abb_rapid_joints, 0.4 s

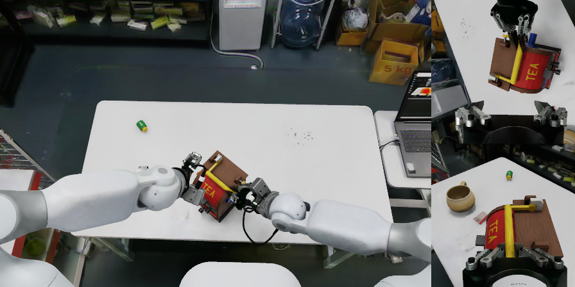R joints 29 38 -84 117 89 -21 18, 471 -19 191, 46 54 -70, 76 -65 0, 15. L joints 103 55 -69 -122 -47 32 20, 481 84 312, 50 -19 -85, -76 38 -53, 88. Camera 48 -13 1338, 46 3 -89, 3 -100 -2
T_ROB_R: MoveAbsJ [28.6,37.5,-84.4,117.4,89.1,-21.4,18.4], vmax, fine, tool0;
T_ROB_R: g_MoveTo 14.8;
T_ROB_L: MoveAbsJ [102.5,54.9,-68.6,-122.5,-46.6,32.5,19.9], vmax, fine, tool0;
T_ROB_L: g_MoveTo 88.4;

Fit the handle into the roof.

T_ROB_R: MoveAbsJ [29.2,38.9,-84.8,116.6,89.9,-20.7,18.7], vmax, fine, tool0;
T_ROB_R: g_MoveTo 0.0;
T_ROB_L: g_MoveTo 88.3;
